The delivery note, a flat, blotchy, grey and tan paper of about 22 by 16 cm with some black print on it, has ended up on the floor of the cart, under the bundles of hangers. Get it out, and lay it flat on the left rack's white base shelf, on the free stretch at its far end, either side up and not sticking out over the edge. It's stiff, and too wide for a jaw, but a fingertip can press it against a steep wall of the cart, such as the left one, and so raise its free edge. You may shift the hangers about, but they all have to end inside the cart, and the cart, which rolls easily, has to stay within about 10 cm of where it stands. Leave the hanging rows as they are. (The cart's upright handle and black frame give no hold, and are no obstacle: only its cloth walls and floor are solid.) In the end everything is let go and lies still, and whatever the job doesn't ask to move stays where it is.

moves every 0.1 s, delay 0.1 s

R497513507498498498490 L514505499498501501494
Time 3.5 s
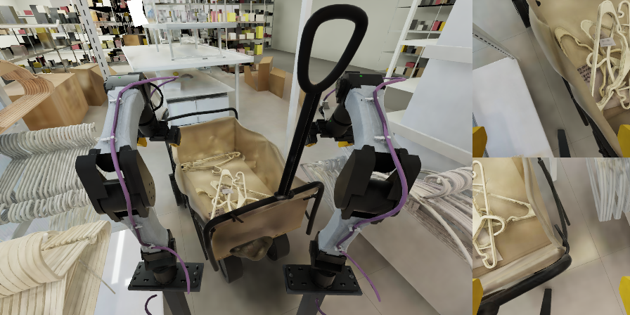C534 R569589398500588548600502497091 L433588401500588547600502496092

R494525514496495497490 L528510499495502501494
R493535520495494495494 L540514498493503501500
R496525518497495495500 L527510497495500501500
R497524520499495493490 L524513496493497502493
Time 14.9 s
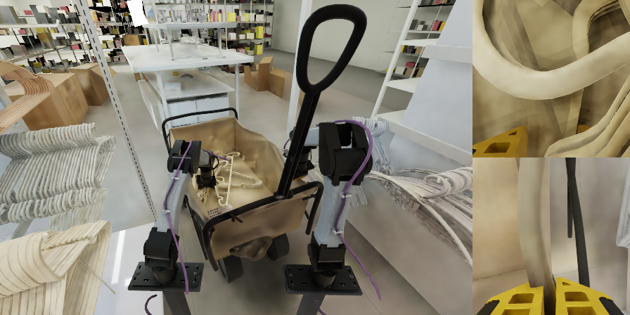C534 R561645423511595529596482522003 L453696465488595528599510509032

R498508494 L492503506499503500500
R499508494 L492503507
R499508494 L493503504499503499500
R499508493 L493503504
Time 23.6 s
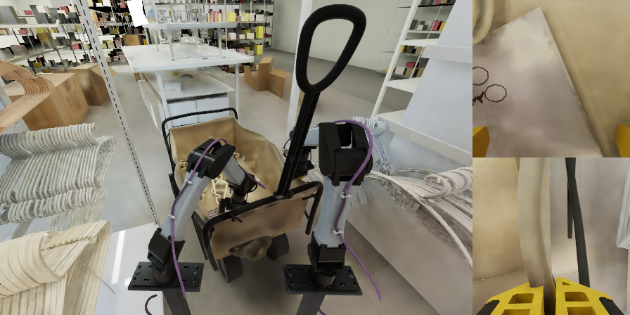C534 R561645424511595530596482522003 L489697419482596520598517506089

R499508493 L474503481492496501500
R499508493 L473504479491496502500
R499508493 L474502479491497502500
R499508493 L479502482492498502500
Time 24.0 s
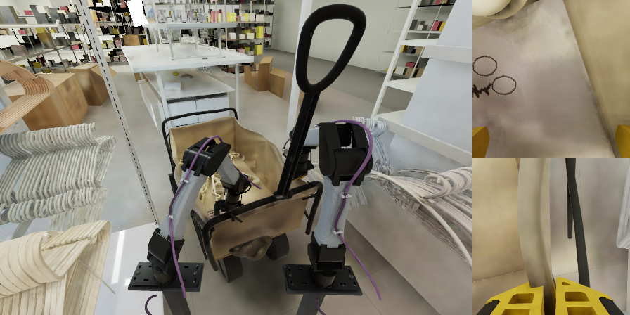C534 R561645424511595530596482522003 L483697415483598514598515511089

R499508493 L478503483492499503500
R499508493 L479505484492500503500
R499508493 L478505484492500504500
R499508493 L480504485493500504500
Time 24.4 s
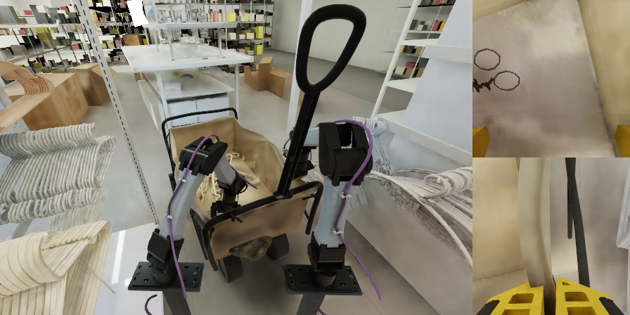C534 R561645424511595530596482522003 L481697413485598511598514513089

R499508493 L480504485493501505500
R499508493 L479503484493501505500
R499508493 L477503482492501505500
R499508493 L474503481492501506500
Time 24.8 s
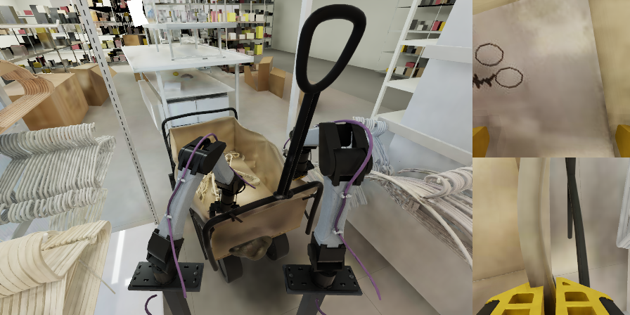C534 R561645424511595530596482522003 L480698413487599511598512513090

R499508493 L474502481492501507500
R499508493 L474502481491501508500
R499508493 L474502481491501509500
R499508493 L474502481491501509500
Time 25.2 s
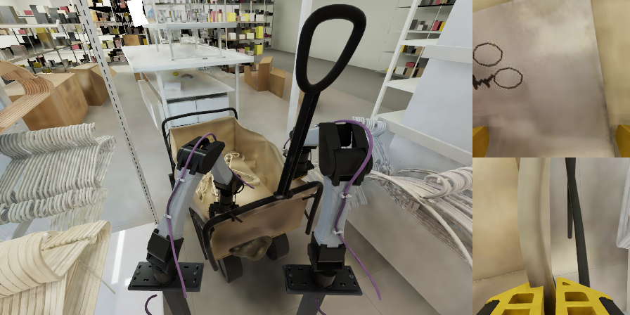C534 R561645424511595530596482522003 L480698413489599511599509514090

R499508493 L474502481491501509500
R499508493 L500500500500500500500
R499508493
R499508493
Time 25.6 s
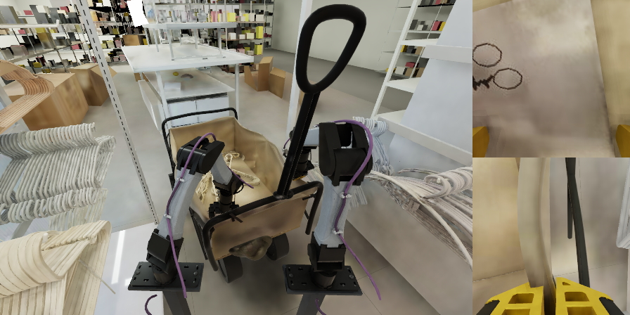C534 R561645424511595530596482522003 L480698413490599510599509513090

R499508493
R499508493
R499508493
R499508493
R499508493
R499508493
R499508493
R499508493
R499508493
R499508493
R499508493
R499508493 L494498495496502505500
R499508493 L488496490492504509500
R499508493 L483495488490504510500
R499508493 L477496486488503510500
R499508493 L478496485489502508500
R499508493 L479495485488502507500
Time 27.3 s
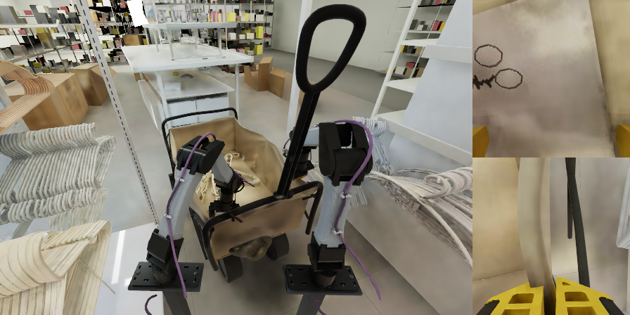C534 R561645424511595530596482522003 L480696413488599508599511512090

R499508493 L481492485488500506489
R499508493 L483489485487499506489
R499508493 L482485484485499505485
R500508493 L480482484484498505490
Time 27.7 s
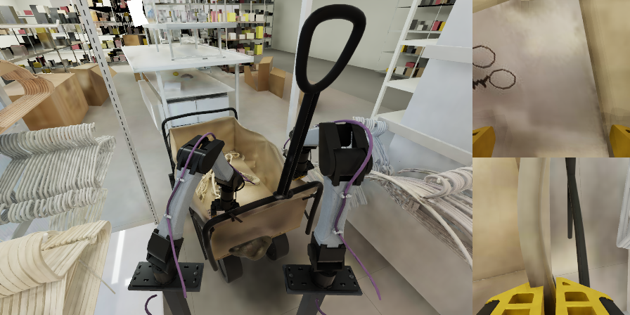C534 R561645424510595530596482522003 L482695414489599505599510511077

R500508493 L478479483482498505487
R499508493 L476476482480498505492
R499508493 L474476482478498507491
R500508493 L473477482477498508495
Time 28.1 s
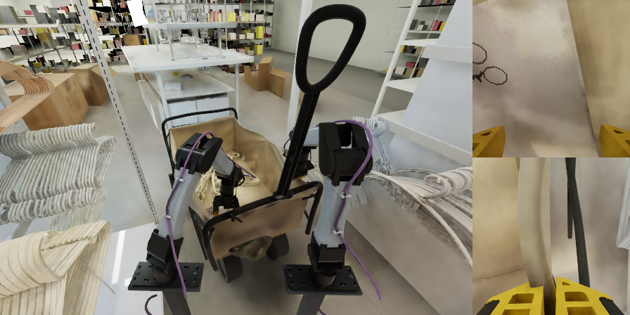C534 R561645424510595530596482522003 L482689414491599495599509512064

R500508493 L472480481475497510500
R500508493 L472484480473497512500
R500508493 L474488478473496513500
R500508493 L475490476473495514500
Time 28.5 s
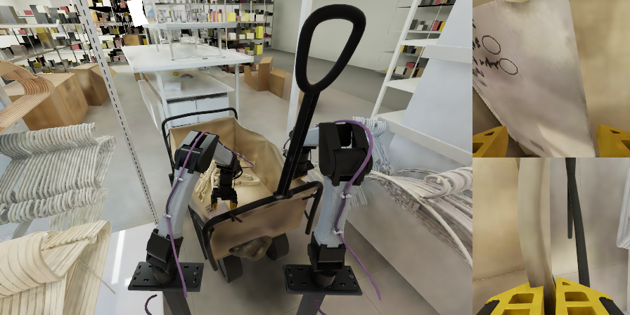C534 R561645424510595530596482522003 L479681414485597478598518513061

R500508493 L475489474478490515500
R500508493 L476489473481485517500
R500508493 L476489472486480519500
R500508493 L477490471488478521500
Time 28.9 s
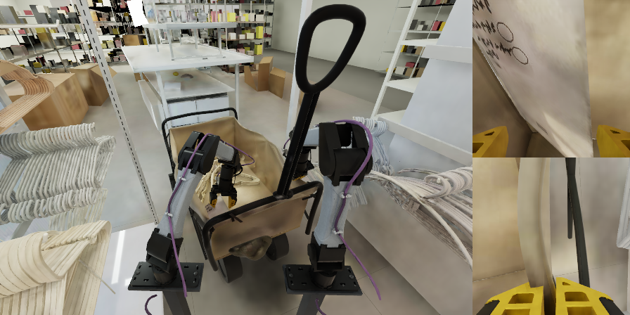C534 R561645424510595530596482522003 L478677413481594470594526521061

R500508493 L477491471491477522500
R500508493 L476490471492477524500
R500508493 L475488470493479525500
R500508493 L473485470493481526500
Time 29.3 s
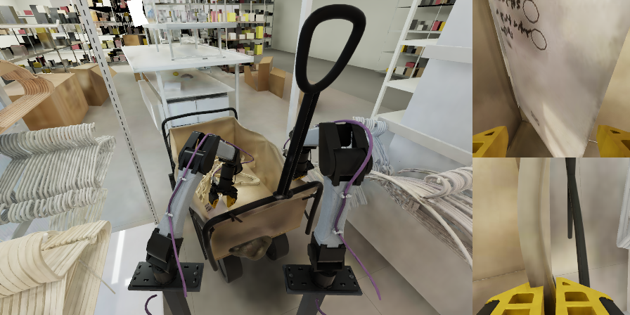C534 R561645424510595530596482522003 L474674409472590465581541542061

R500508493 L483488479497491521493
R500508493 L490490487500501517493
R500508493 L496492491501511516489
R500508493 L501493492501517515492
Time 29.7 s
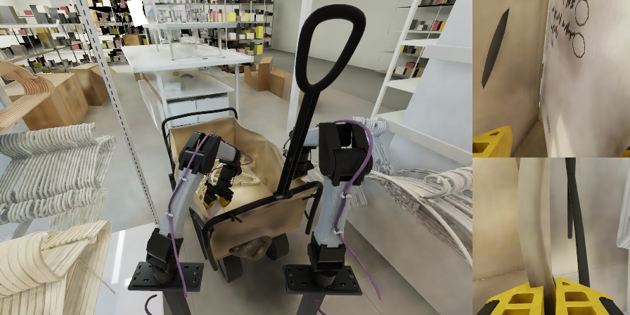C534 R561645424510595530596482522003 L470673407460585467573552544052

R500508493 L502493495502520515487
R500508493 L501493497502521515491
R500508493 L502495499506520515484
R500508493 L504497502510519515488
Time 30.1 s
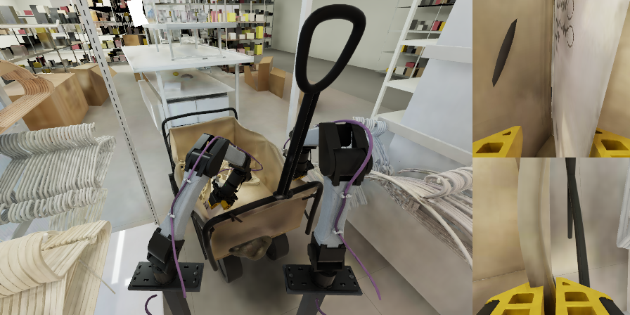C534 R561645424510595530596482522003 L472672406442579481573561532034

R500508493 L506500503513518513480
R500508493 L509500507516516509485
R500508493 L509499509516512505492
R500508493 L510498512513507502485
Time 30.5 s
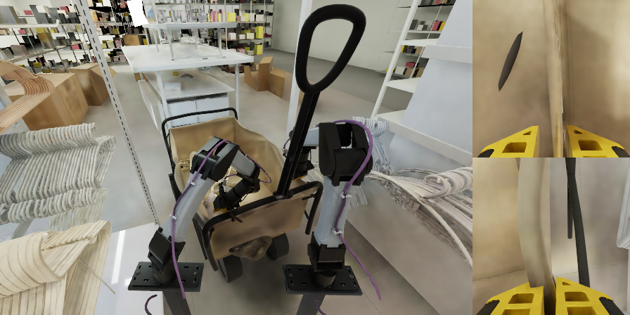C534 R561645424510595530596482522003 L473674404430571501569568524010

R500508493 L512498513510503499485
R500508493 L510499511507500498500
R500508493 L503495506
R500508493 L503495506
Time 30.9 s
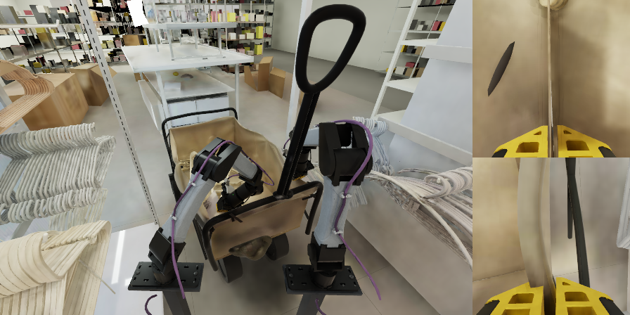C534 R561645424510595530596482522003 L475675406431572506571565528002

R500508493 L503495506
R500508493 L503495506
R500508493 L503496503
R500508493 L501498500
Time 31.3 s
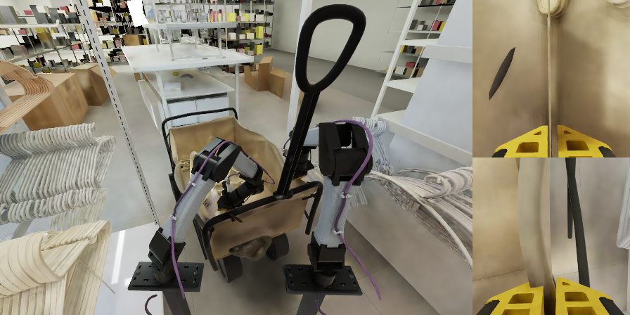C534 R561645424510595530596482522003 L475674407431572508571565529002

R500508493
R500508493
R500508493
R500508493
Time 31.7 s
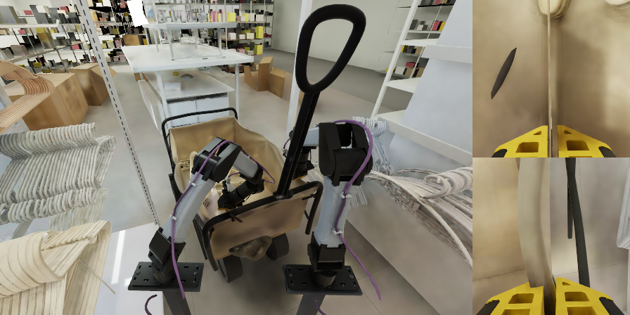C534 R561645424510595530596482522003 L476673407431572507571565528002

R500508493
R500508493
R500508493
R500508493
R500508493
R500508493
R500508493
R500508493
R500508493
R500508493
R500508493
R500508493
R500508493 L504487502500499497499
R500508493 L507473504500497493499
R500508493 L511460506500495489499
R500508493 L510461505501495489499
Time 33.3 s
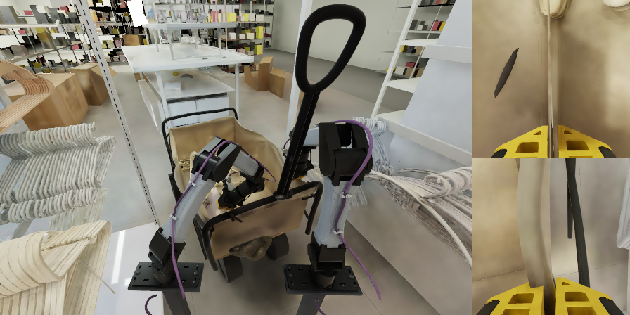C534 R561645424510595530596482522003 L477671408432573507571564528002

R500508493 L510453505501496487499
R500508493 L506450502500497487499
R500508493 L505446501499497486499
R500508493 L503455500499498487499
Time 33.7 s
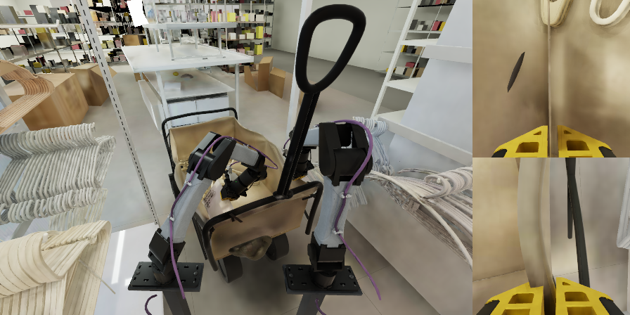C534 R561645424510595530596482522003 L481659411439578508576556532002

R500508493 L501454500500501488499
R500508493 L498454498500504489499
R500508493 L497448499501506489499
R500508493 L498455500501505490499
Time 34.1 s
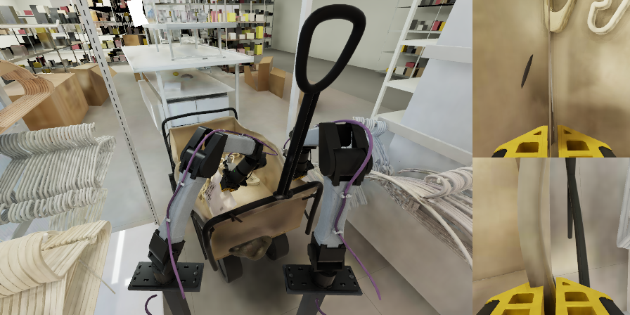C534 R561645424510595530596482522003 L481645412445583513581549531002

R500508493497500501538 L497453501503507490499
R500508493497500501538 L495453501503509491499
R500506494498500501525 L493448501504511490499
R500502498 L494455501504510491499
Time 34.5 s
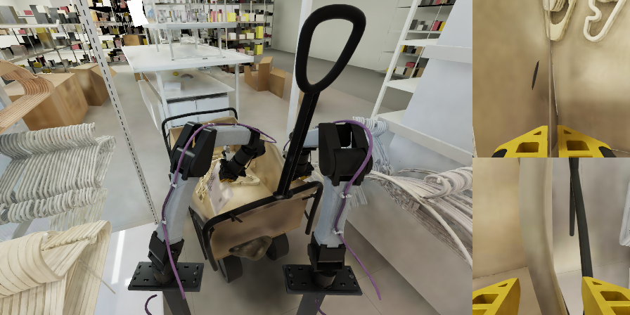C534 R561648422510596528596483523039 L481635412450585518586545526002

L494453502505510491499
L494452503505511492499
L494447504506513492499
L494454504506510492499
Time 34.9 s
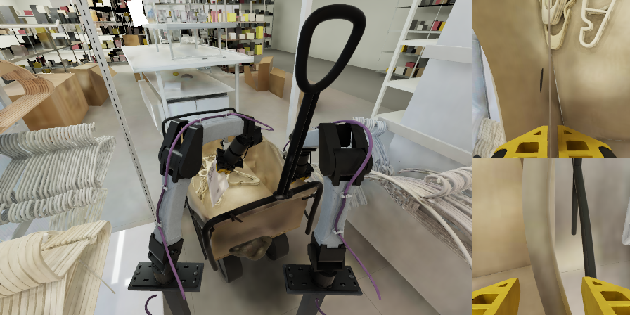C534 R560648422509596528596484523039 L479621413458586527590539518002

R500494499 L493452503506511492499
R499489498 L493452503506512492499
R499485497501500501500 L493447503507513491499
R499484497 L494454502507511492498
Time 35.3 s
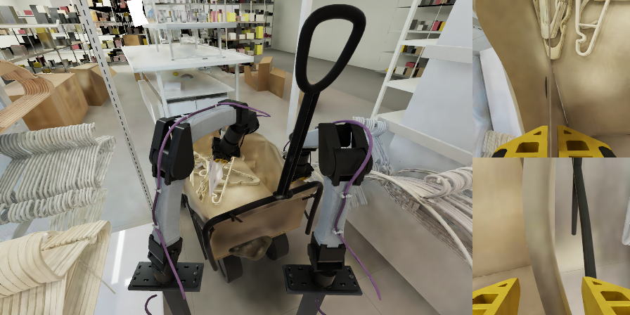C534 R560648422509596528596484523039 L478611414463586534593536512002

R498471495503500502500 L488445500508513491499
R497458493504500502500 L482438499508516490499
R497450493506500502500 L470445495506514491499
R497448494506500502500 L462457490504511493499
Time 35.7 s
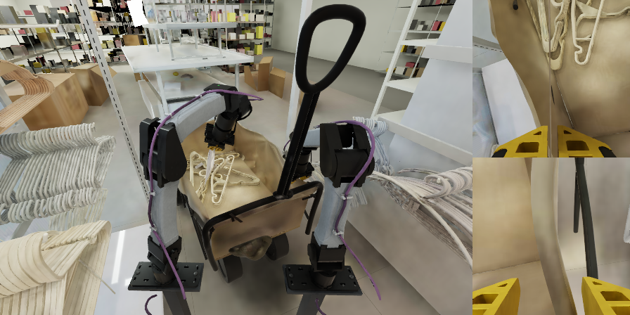C534 R560643420508596528596485524039 L472596415470586542595531504002

R497453493505500502500 L460472485501509496499
R498466493503500502500 L475486490500508497499
R498468492503500502500 L477500490498506498499
R498465492503500502500 L475508490497504499499
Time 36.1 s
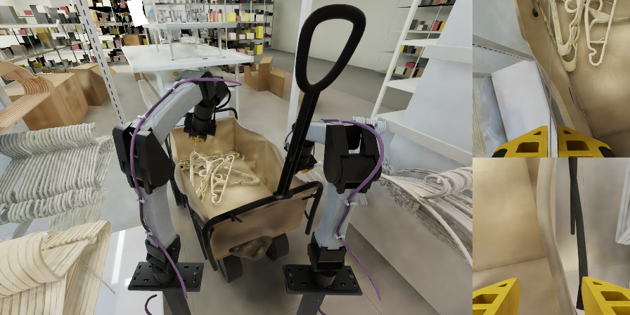C534 R559635418506595531596486524039 L459591410469586540594533500002

R497459493504500502500 L467511489497501499499
R497461495505500502500 L474503493501501497499
R498470495504500502500 L476503494502501497499
R499479494 L475506495503501497499
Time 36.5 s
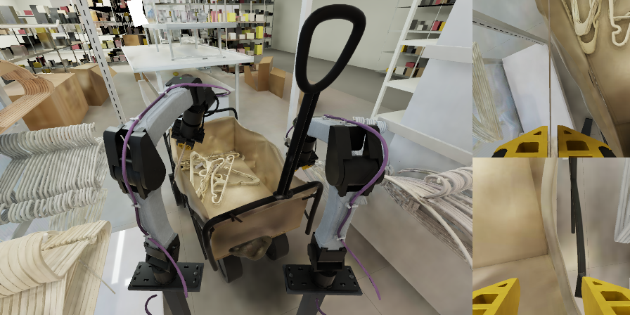C534 R558629418504594533596487524039 L447596405463588531592538500002

R499483496 L469511495502500498499
R499482497 L477507500505501496499
R500482498503501500500 L480509503506501496499
R500482499503501500500 L479513504507501497499
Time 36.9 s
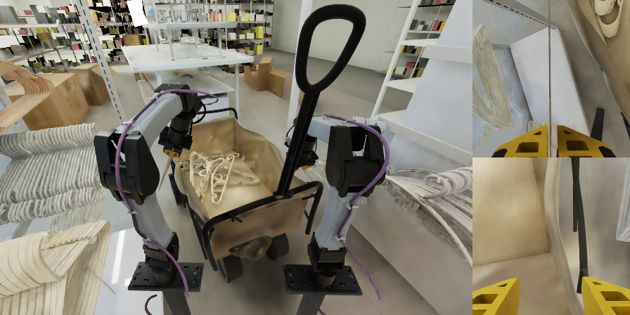C534 R558628417504595532596488524039 L436601401459588524591542501002

R500483500504501500500 L474519502506500498499
R500488500 L480513506508501497499
R501496499 L482514509509501497499
L482518511510501497499
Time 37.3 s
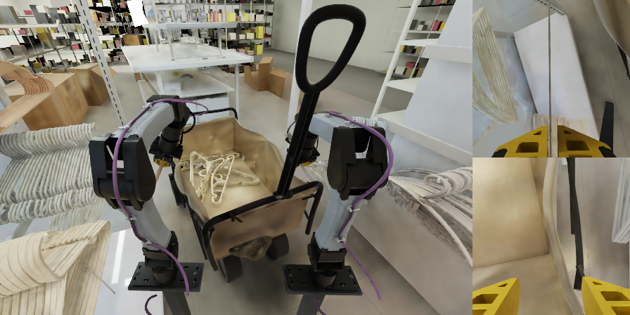C534 R558624417504593536597487523039 L429607398457588519590544502002

L478525509510500498499
L484519511510500498499
L486519514512501498499
L486522517513501498499
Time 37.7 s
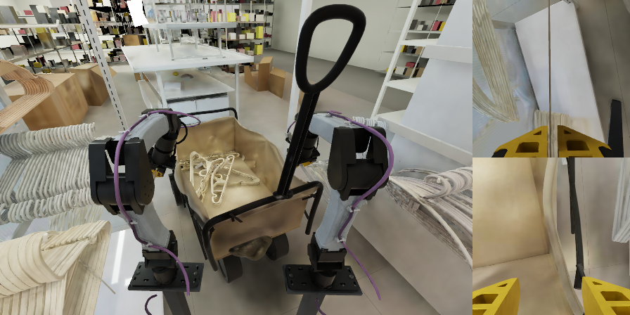C534 R558624417504593535597488523039 L422618395455588514589545504002

L482530514513499498499
L486521516513500498499
L488521519514500498499
L487523521515500498499
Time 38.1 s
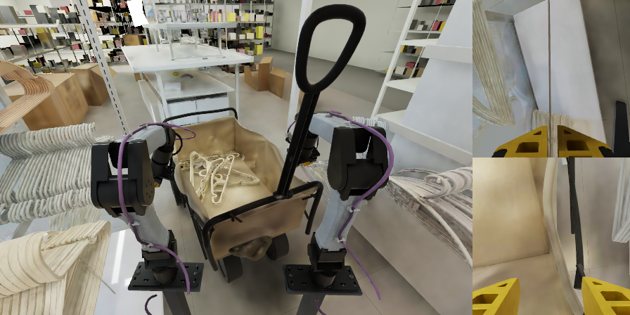C534 R558624417504593535597488523039 L416629394454588512589546507002

L484532518514499499499
L488524518514500498499
L488524521514501499499
L486527522514500499499
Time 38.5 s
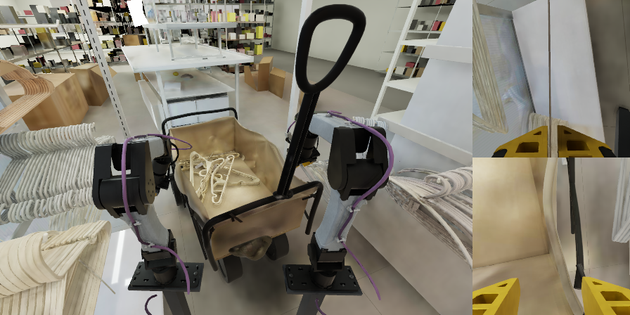C534 R558624417504593535597488523039 L413637393453587512588546510002

L483536519512500500499
L486530519511500499499
L485529521511501501499
L483529523512501503499
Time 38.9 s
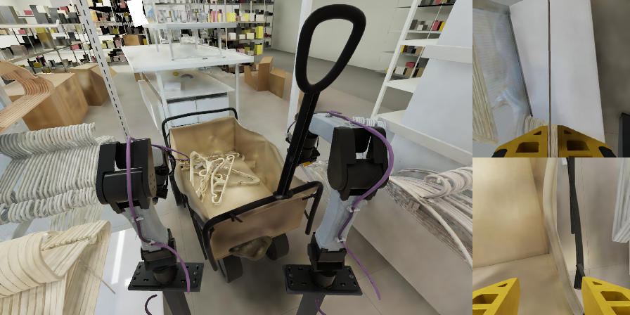C534 R558624417504593535597488523039 L409648393452587510587547513002

L481536520511500504499
L483527518511500504499
L481525519512500507499
L478525521512500509499
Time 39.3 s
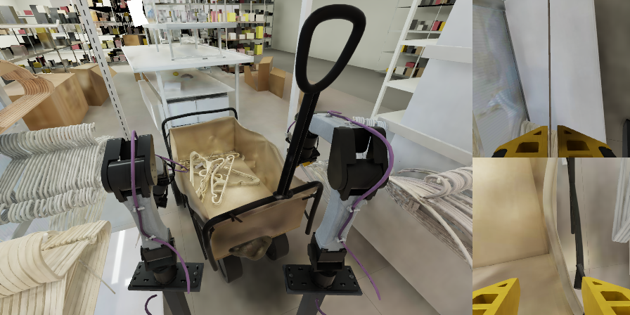C534 R558624417504593535597488523039 L405660393450586509586548514002

L476533518510500510499
L478525516510500509499
L477522518511500511499
L475522520511500513499
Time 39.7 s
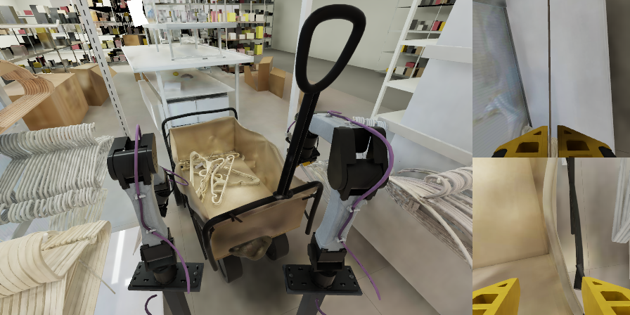C534 R558624417504593536597487523039 L401672392445583506583554513002

L474530518509500515499
L478522514509500512498
L476520515510500513499
L473519517511500514499
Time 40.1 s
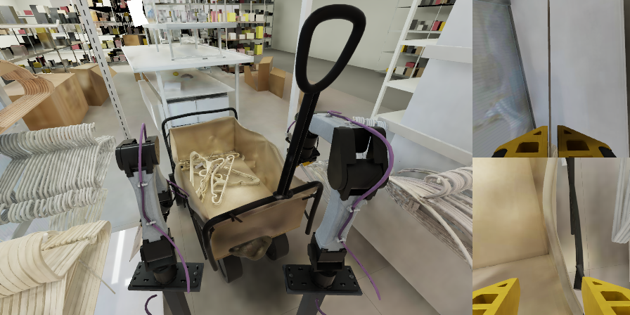C534 R558624417504593536597487523039 L396685392436577504577563511002

L471527516509500515499
L475518516509500513499
L472514521511500514499
L468513525513500515499
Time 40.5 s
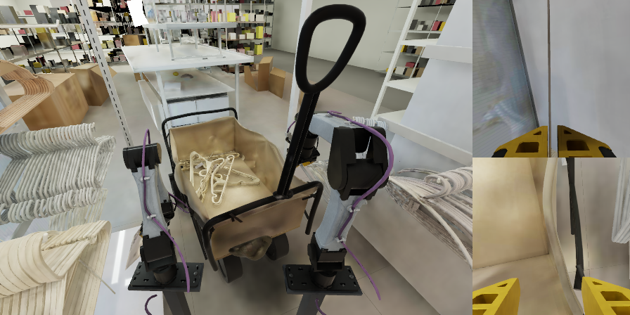C534 R558624417504593536597487523039 L393696390430572501571569508002

L465521522511500515499
L471514516510500512499
L470512517510501512499
L467512519510501513499
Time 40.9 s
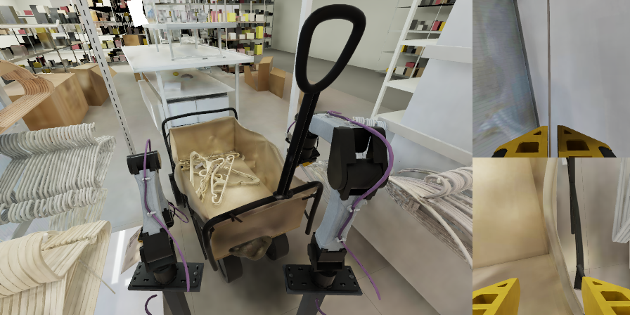C534 R558624417504593535597488523039 L385707392424565501564576508002

L464520517509501513499
L470512513508501511499
L470510512508501511499
L467510513508501512499
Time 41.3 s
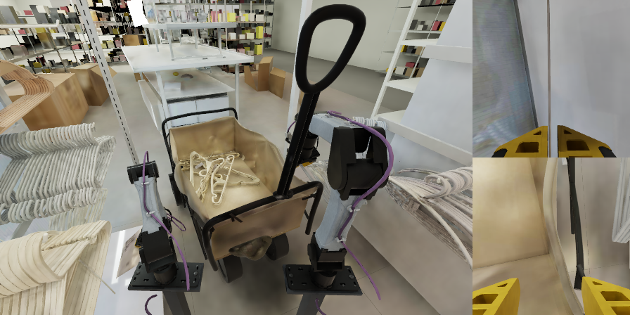C534 R558624417504593535597488523039 L379716392420560500560580507002

L464516513508501512499
L470511509507501510499
L473506508507501510499
L475503510507502509499
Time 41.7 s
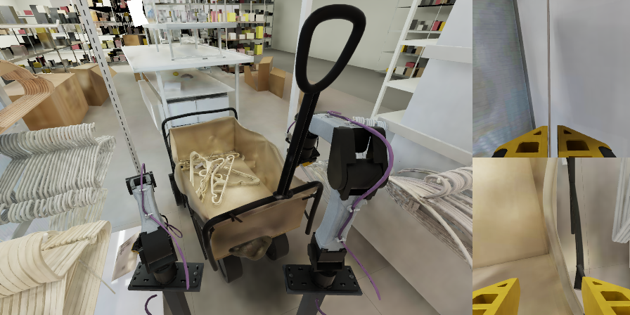C534 R558624417504593535597488523040 L371725393415553499553584509002

L477505508506501508499
L481505505505502506499
L485505503503502504499
L488505501502503503499
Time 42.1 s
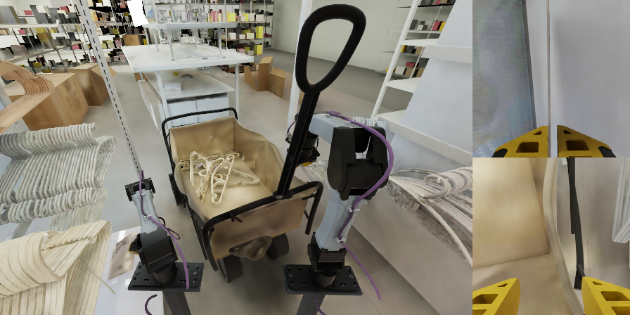C534 R558624417504593535597488523040 L367728394412548500548587512002

L490505500502503502499
L491506499502503501499
L492507499501503501499
L492508498501503501499
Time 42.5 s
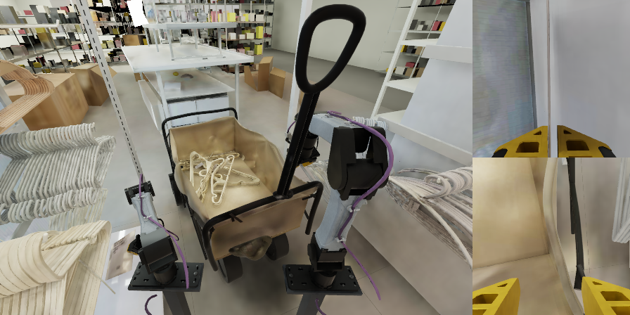C534 R558624417504593535597488523040 L364729395411545499545589513002

L494507498500504500499
L496506497500504499499
L498505497500504498499
L498504497500504498499
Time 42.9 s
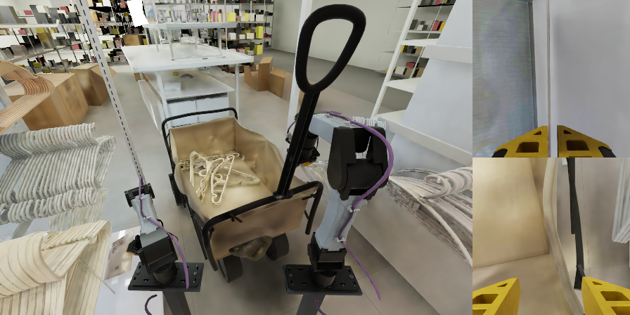C534 R558624417504593535597488523040 L363730395410544499543589513002

L499504497500504498499
L499504497500504498499
L499504497500504498499
L501504498500503498499
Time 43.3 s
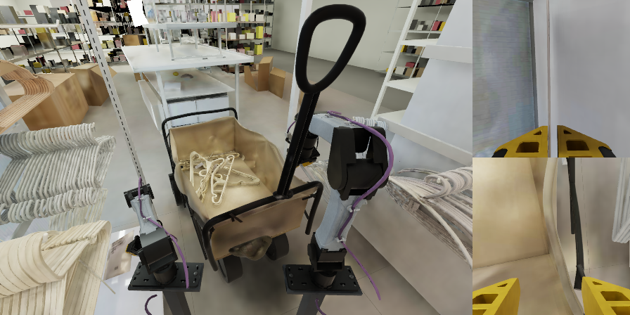C534 R558624417504593535597488523040 L362730395410543500543589513002

L502503499500503498499
L503503501
L503503501
L503503501
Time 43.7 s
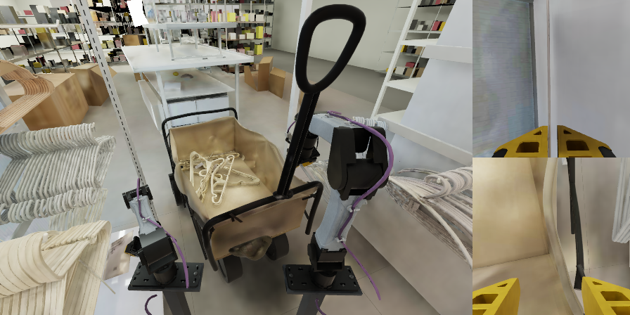C534 R558624417504593535597488523040 L362730394410544501544589513002

L503503501
L503503501
L503502501
L503502501
L503502501
L502502501
L501502500
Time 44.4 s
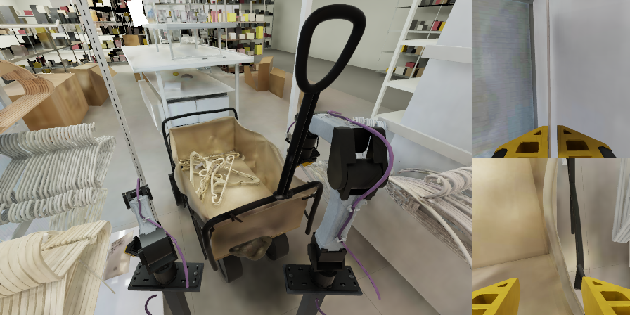C534 R558624417504593535597488523040 L362730394410544502544589513002

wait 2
L501501501
hold
L501502501500500499517
L501502501500500499517
L500501500500498501532
L494490502503495506520
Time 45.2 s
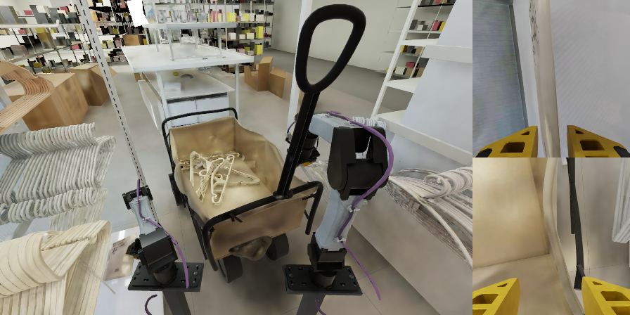C534 R558624417504593535597488523040 L365736393414552503552585506031

L492486505505495507529
L491485507505495508519
L497485508506495508515
L503484510506495508505
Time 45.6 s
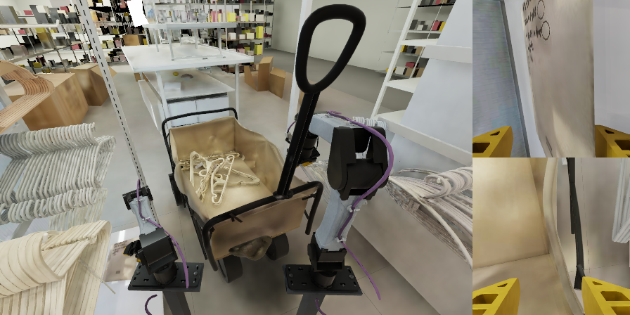C534 R558624417504593535597488523040 L366736392415552503552585505057

L510484511506495508500
L515484512507494508500
L517484510507493508500
L517484508507492507500
